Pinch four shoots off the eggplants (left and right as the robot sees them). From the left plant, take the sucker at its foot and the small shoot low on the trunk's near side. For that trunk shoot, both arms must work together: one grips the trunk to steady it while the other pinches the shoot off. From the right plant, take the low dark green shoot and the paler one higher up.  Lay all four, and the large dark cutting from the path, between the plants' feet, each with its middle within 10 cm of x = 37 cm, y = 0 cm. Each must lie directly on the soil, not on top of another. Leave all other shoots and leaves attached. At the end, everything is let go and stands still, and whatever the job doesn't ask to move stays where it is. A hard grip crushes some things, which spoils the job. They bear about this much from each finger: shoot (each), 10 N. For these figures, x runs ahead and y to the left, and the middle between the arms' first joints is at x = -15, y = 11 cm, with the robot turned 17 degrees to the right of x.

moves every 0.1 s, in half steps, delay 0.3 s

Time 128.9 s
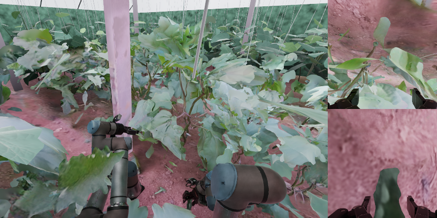C527 R539765426460591512409459503063 L451666495562549562426511566088

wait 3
R499498498
R499494498
R500486500
R501478502
R504476502
R504476502
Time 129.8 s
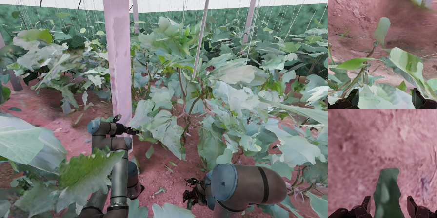C527 R540764427460591512409459503063 L451666495562549562426511566088

R504482502
R503488501
R501494502
hold
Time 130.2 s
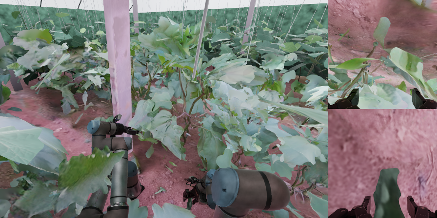C527 R540762427460591512409459503063 L451666495562549562426511566088

hold
hold
hold
R502500499500500504500
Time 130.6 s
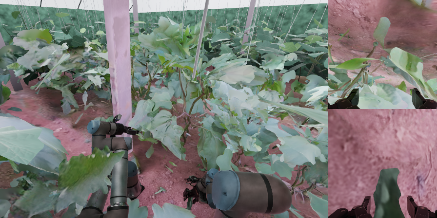C527 R540761427460591512409459503063 L451666495562549562426511566088

R504500500497504514500
R510498501495508529500
R513490506494516546500
R519476519497524563500
R527460535505532572500
R535448551513538574500
R540442560518540567500
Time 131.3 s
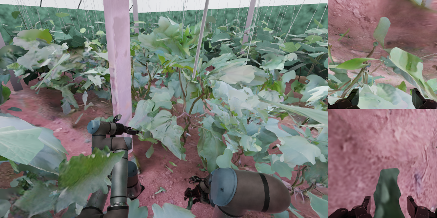C527 R541760428448585512415448507063 L451666495562549562426511566088

R537450555518534552500
R527464540514526534500
R518478524508516521500
R510488513505508511500
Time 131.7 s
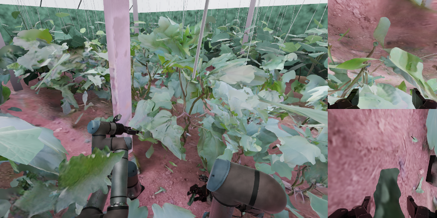C527 R545754433429566524436425516063 L451666495562549562426511566088

R503494505501504506500
hold
hold
hold
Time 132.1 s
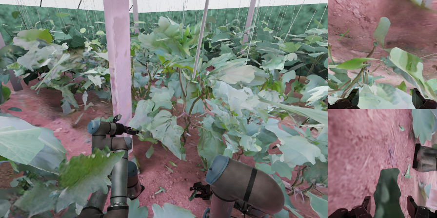C527 R547752436425559531444419516063 L451666495562549562426511566088

hold
R505502504499500498500
R516504518499502494500
R536506539495506489500
